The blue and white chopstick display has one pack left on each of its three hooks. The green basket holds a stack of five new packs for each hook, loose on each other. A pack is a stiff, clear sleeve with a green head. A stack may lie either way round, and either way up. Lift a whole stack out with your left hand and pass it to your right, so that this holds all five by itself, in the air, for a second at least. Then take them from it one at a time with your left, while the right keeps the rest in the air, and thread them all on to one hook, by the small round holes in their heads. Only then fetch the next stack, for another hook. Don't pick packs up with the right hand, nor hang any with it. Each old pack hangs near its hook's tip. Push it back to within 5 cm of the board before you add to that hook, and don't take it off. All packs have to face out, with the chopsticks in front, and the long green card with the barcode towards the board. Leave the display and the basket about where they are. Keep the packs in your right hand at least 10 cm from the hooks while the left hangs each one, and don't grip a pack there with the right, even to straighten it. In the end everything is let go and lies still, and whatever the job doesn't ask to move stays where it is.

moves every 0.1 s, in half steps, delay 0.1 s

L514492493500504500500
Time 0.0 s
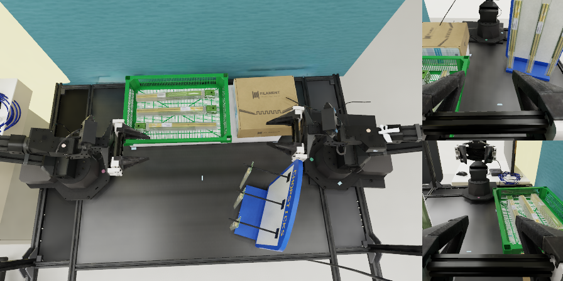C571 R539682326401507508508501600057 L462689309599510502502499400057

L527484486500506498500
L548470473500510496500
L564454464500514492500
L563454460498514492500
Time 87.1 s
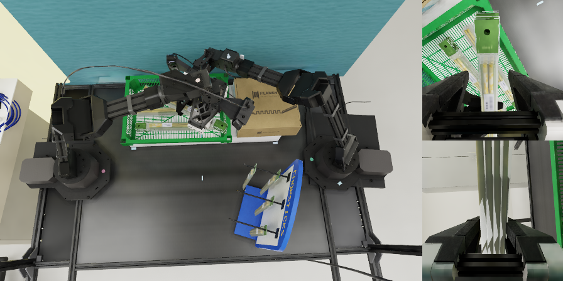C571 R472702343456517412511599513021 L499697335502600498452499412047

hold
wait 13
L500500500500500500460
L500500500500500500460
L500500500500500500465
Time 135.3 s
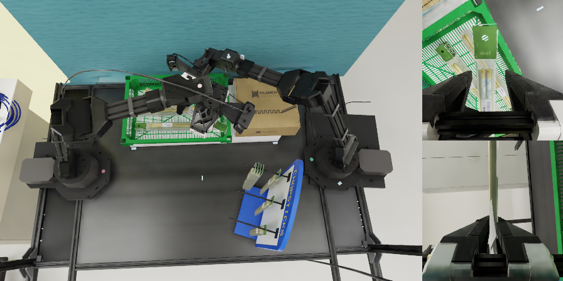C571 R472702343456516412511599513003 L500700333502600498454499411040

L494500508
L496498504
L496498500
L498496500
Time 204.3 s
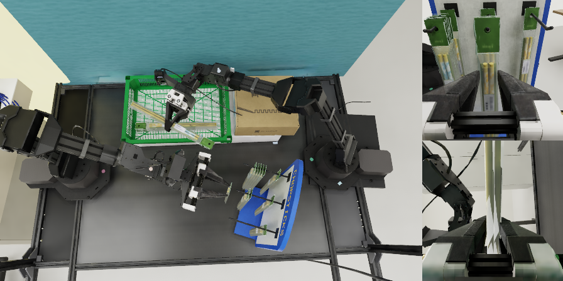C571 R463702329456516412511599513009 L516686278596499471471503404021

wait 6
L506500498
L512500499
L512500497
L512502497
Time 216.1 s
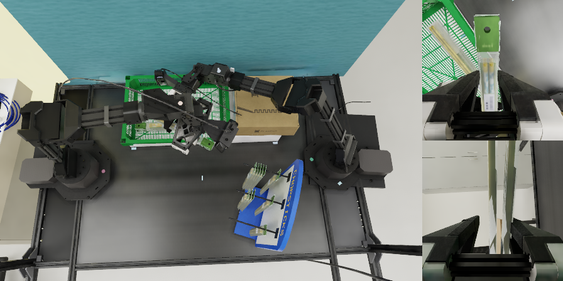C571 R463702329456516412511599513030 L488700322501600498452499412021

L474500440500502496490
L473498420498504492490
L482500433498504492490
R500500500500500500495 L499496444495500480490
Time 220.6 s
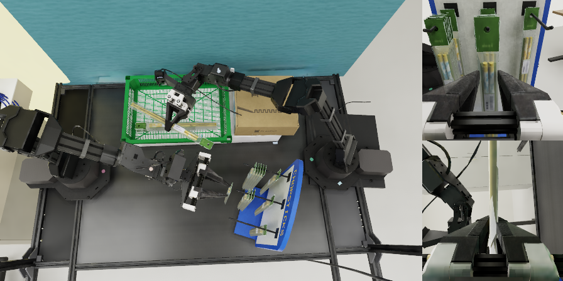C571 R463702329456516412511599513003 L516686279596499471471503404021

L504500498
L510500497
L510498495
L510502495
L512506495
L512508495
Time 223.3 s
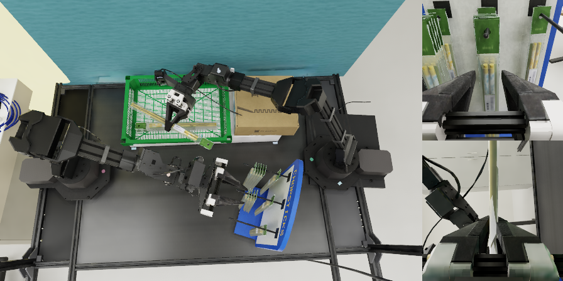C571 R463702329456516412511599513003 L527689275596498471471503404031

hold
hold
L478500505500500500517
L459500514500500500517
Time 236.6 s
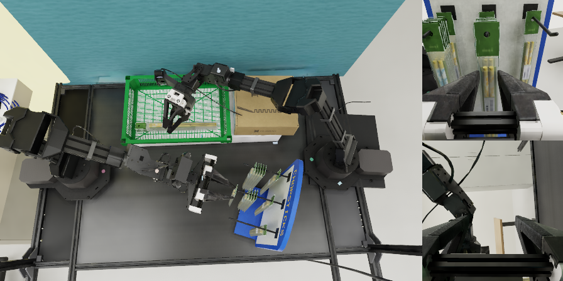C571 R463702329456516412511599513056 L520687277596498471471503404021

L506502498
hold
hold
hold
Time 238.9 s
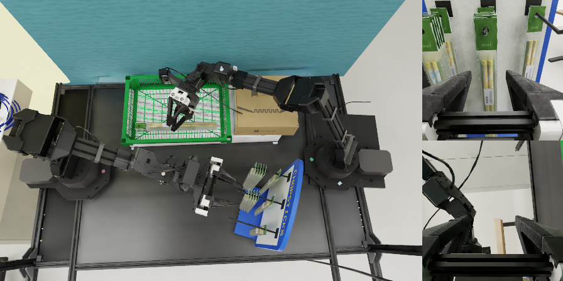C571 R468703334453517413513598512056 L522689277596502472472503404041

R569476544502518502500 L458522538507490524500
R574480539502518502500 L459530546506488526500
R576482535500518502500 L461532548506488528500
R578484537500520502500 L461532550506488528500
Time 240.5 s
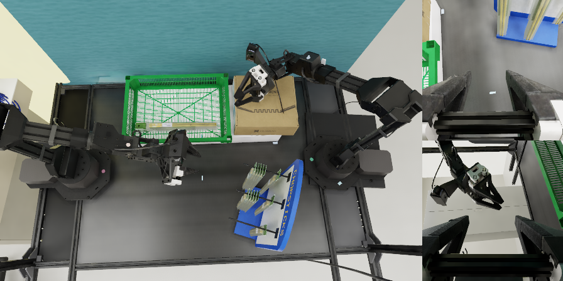C571 R517696353420516442515599507056 L493707304575566495491503400041

R508510496 L444536557502492534500
R504510496 L451528553502492530500
R504510498 L449528555500494530500
R504510498 L448526557500494532500
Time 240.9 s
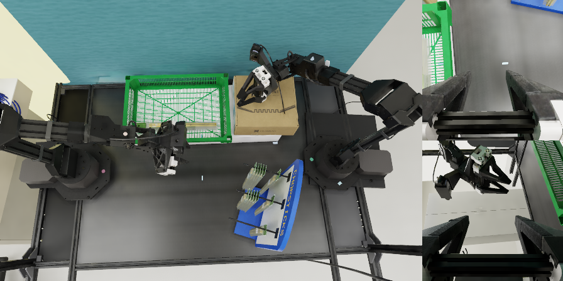C571 R518696353420516443515599507056 L485713312562578498493503400041

R504510496 L455522555500492530500
R504508500 L452520557500492530500
R502506500 L448522559502496532500
L452524557500496530500
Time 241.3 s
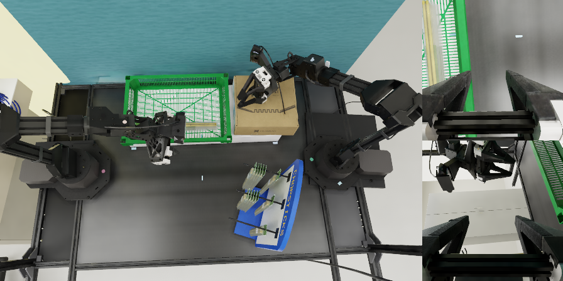C571 R518697353420516443515599506056 L476716321547588500495503400041

L450526559500494532500
L446526561498494534500
L446526557498494532500
L445524555498494532500
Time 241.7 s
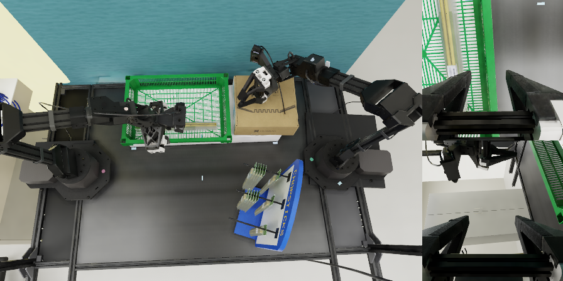C571 R518697353419516443515599506056 L467719331530595501497502400041

L447522551498494530500
L449522545498494528500
L460520536499496522500
L468518528497496520500
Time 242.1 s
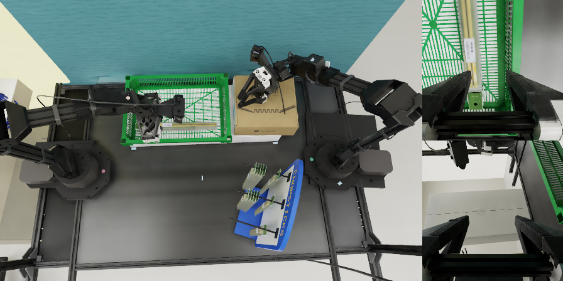C571 R518697353420516443515599506056 L459722338516599501499501400041

L473516522497496516500
L473516520497496514500
L477514517497498512500
L479514515497498512500
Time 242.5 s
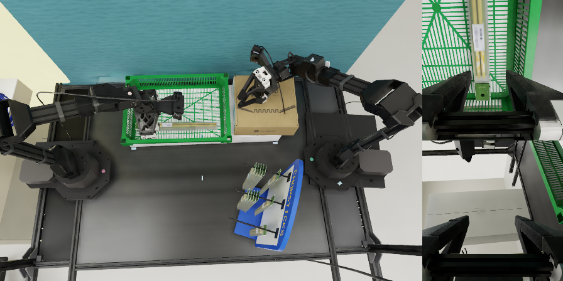C571 R518697353420516443515599506056 L455724341509600500500500400041

L481514513497498510500
L481512513497498510500
L479512515497496510500
L483510511497496510500
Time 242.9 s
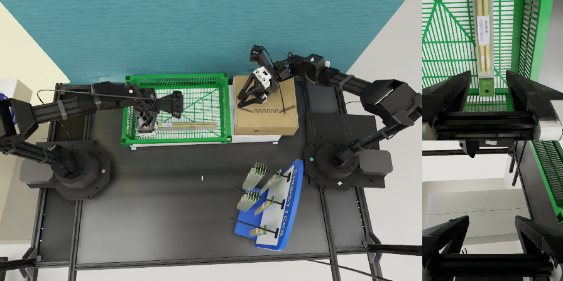C571 R518697353420516443515599506056 L453725343505600500500500400041

L490506507500498506500
L494506504
L492506502
L494506502
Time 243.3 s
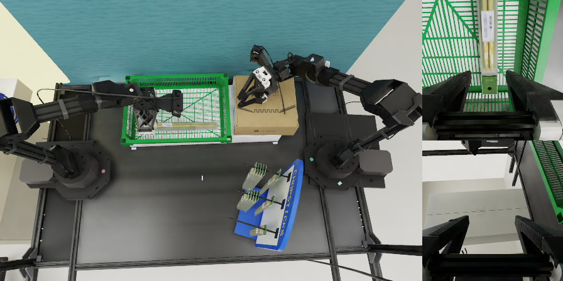C571 R518697353420516443515599506056 L453725344503600500500500400041

L494506502
L494506500
L494504502
L496504502
L496504500
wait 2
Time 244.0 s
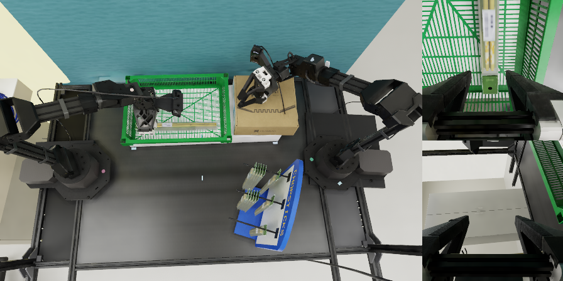C571 R518697353420516443515599506056 L452726344502600500501500400041

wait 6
L502504500
L504510500
L504512498
L504516498
L506516498500502500500
L506516496
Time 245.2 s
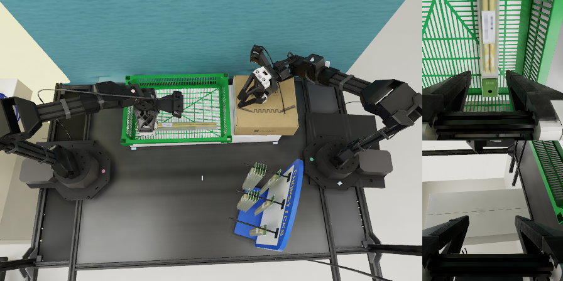C571 R518697353420516443515599506056 L452728344502600500501500400041

L504514496
L504516496
L504514498
L504514496
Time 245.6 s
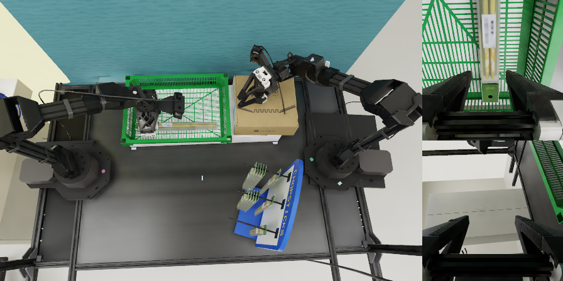C571 R518697353420516443515599506056 L453731344502600500501500400041

L504516496
L504516496
L504516496
L504516496
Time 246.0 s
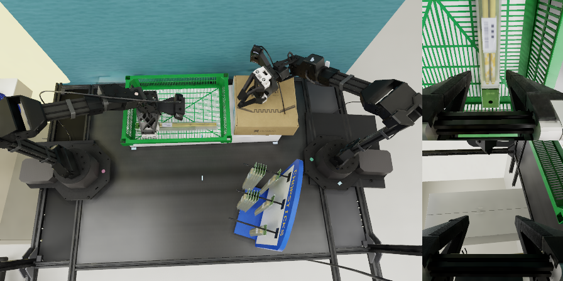C571 R518697353420516443515599506056 L453733344502600500501500400041

L504516496
L504516496
L502516496
L502514496
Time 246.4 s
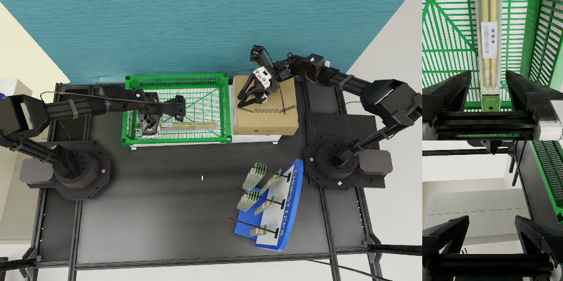C571 R518697353420516443515599506056 L453736344502600500501500400041

L504516496
L504516496
L502516496
L504512496
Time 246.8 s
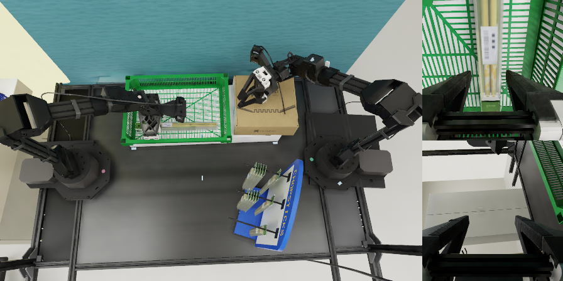C571 R518697353420516443515599506056 L453738344502600500500500400041

L504510496
L502510496
L502512496
L502512494
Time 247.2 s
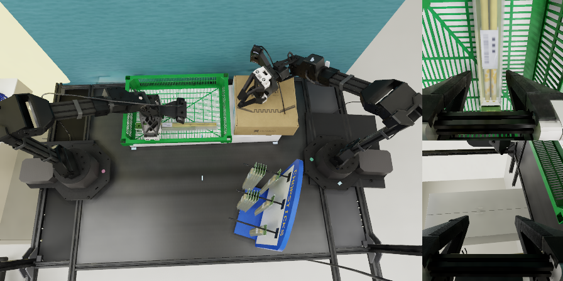C571 R518697353420516443515599506056 L453740344502600500500500400041

L502512494
L500500500
hold
L500498498
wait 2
L502496496500500500493
L502494492500500500493
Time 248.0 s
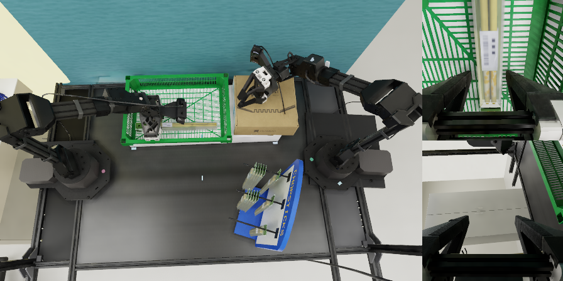C571 R518697353420516443515599506056 L453740344502600500500500400039

L502496492500502500461
L504494496500500498464
L504494496500500498478
L504494496500500498480
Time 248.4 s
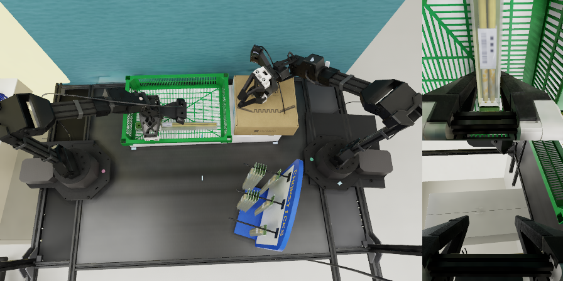C571 R518697353420516443515599506056 L453740344501600499501499400021

L506494496502500498480
L506494496502500498480
L504480496
L502466498
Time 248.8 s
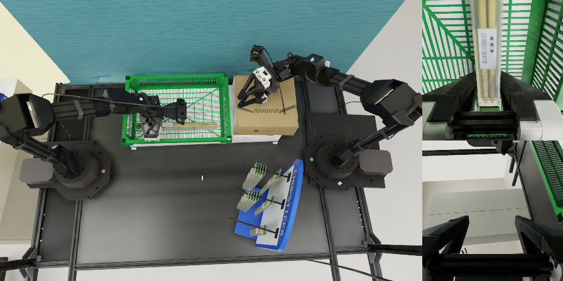C571 R518697353420516443515599506056 L453740344501600499501499400021

L506438498
L508420500
L508434500
L508432498
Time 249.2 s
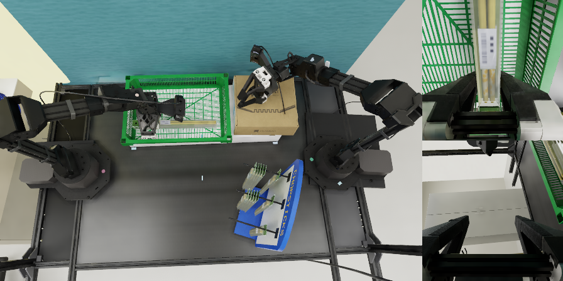C571 R518697353420516443515599506056 L452730343500600499501499400021

L508424494500496496490
L508422494
L511424483500490496490
L512422473502482498490
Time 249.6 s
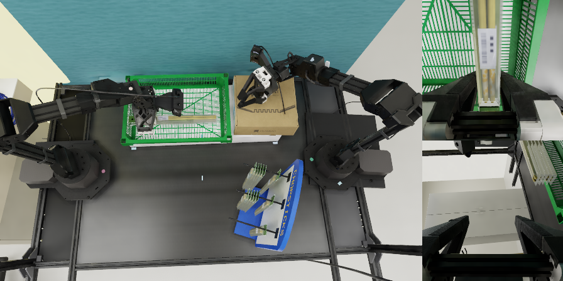C571 R518697353420516443515599506056 L452719342501600499504499400021

L512428471502482496490
L510438461502476498490
L511442453502466498490
L515454443500460498490
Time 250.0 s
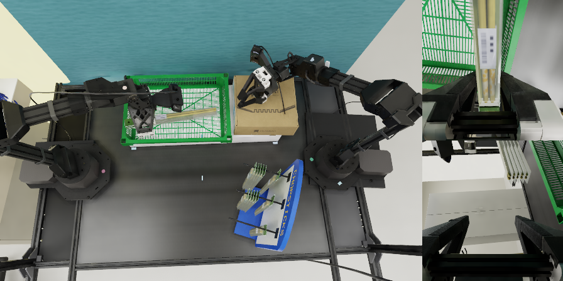C571 R518697353420516443515599506056 L453708334500600500522499402021

L518464439500460496490
L517476443502460496490
L519484443502460496490
L523488455502458498490
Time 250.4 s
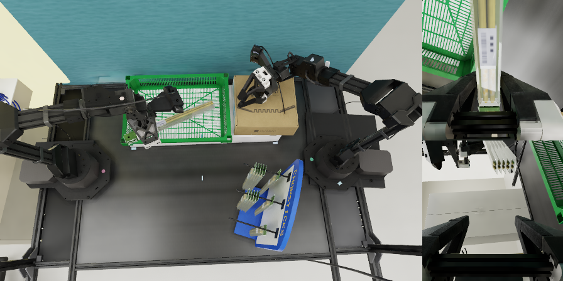C571 R518697353420516443515599506056 L456705324501600500547500412021

L522488467500458498490
L523492477500458498490
L527498480500458498490
L529498482502458500490
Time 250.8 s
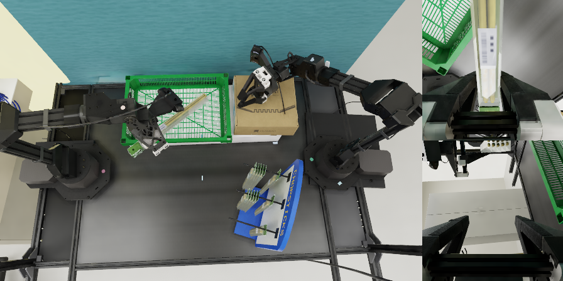C571 R518697353420516443515599506056 L460704319501600500569499428021

L531500484502458500490
L533500484502460500490
L533498488502458498490
L533496490502458498490
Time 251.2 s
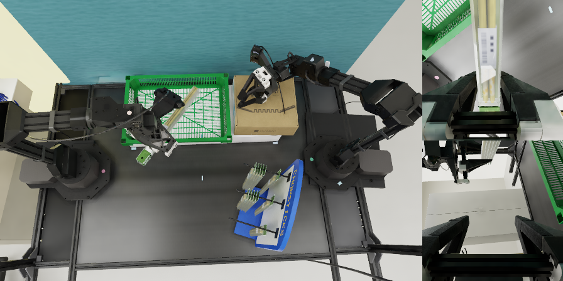C571 R518697353420516443515599506056 L464704316501600501586500450021

L533498490502458500490
L536496494502458498490
L537498492502458498490
L536498496500458500490
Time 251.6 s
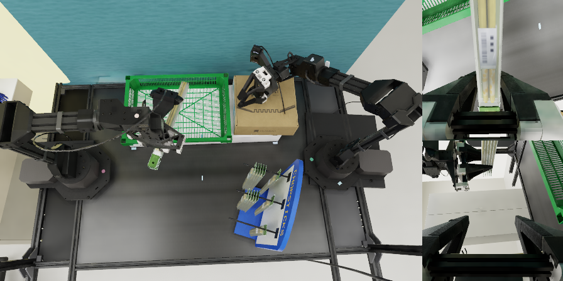C571 R518697353420516443515599506056 L469704315501600502597500475021

L536498498500458500490
L534498500502458500490
L536496500502458498490
L536496502502460498490
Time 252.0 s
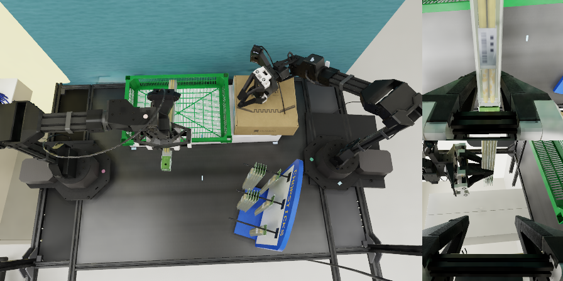C571 R518697353420516443515599506056 L475704316500600502600500503021

L536498504502458500490
L534498506502458500490
L533498510502458500490
R480500501500496500500 L531498512502458500490
